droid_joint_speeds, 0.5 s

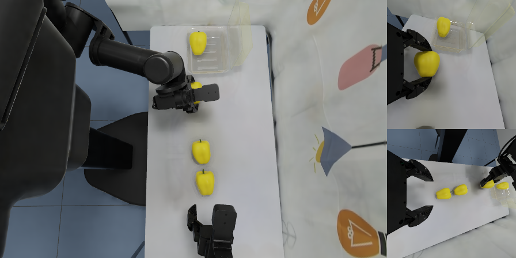R joints -65 -73 98 -121 -33 32 34, 295 -211 157, -4 43 -90, 99 -11 -10, 79. L joints 16 9 -16 -115 57 65 80, 253 198 61, 25 38 -89, 14 -92 -36, 79. Camera 256 -98 889, 0 19 -98, 100 -1 -1

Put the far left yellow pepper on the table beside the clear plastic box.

[0.00, 0.00, 0.00, 0.00, 0.00, 0.00, 0.00, 0.25, -0.03, 0.07, -0.09, 0.11, -0.10, -0.11, -0.16, 0.47]
